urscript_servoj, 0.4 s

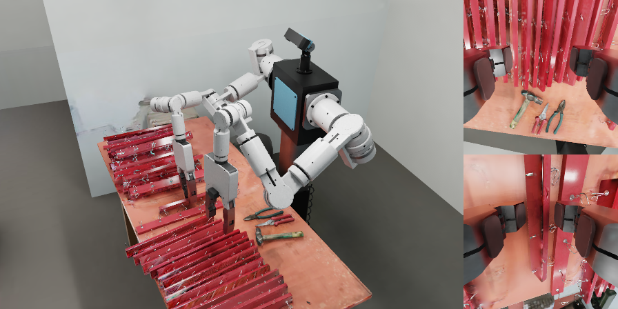R joints 165 -108 54 34 -134 95 -148, 545 15 34, -1 30 -95, -9 95 30, 56. L joints -149 -80 129 -103 -55 135 -79, 512 351 174, 4 3 -100, 26 -97 -2, 102. Camera 871 1474 1298, -28 -78 -56, -94 34 0
servoj([2.8857, -1.8842, 0.9358, 0.5889, -2.3310, 1.6576, -2.5884]) # right
rq_move(114) # right
servoj([-2.5948, -1.3900, 2.2487, -1.8002, -0.9612, 2.3567, -1.3766]) # left
rq_move(1) # left

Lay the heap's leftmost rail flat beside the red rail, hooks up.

servoj([2.8865, -1.8955, 0.9407, 0.5762, -2.3463, 1.6560, -2.5894]) # right
rq_move(115) # right
servoj([-2.5929, -1.3941, 2.2529, -1.8055, -0.9606, 2.3592, -1.3836]) # left
rq_move(2) # left
